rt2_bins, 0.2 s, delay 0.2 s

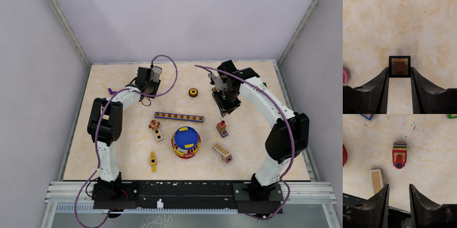R 313 -181 153, 17 11 -98, 44 -90 -2, 30. L 506 168 52, 67 -19 -71, -38 -92 -11, 30. Camera -157 25 959, 50 4 -87, 1 -100 -4

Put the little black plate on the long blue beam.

0 128 128 128 128 128 128 175 111 116 129 119 122 79 208
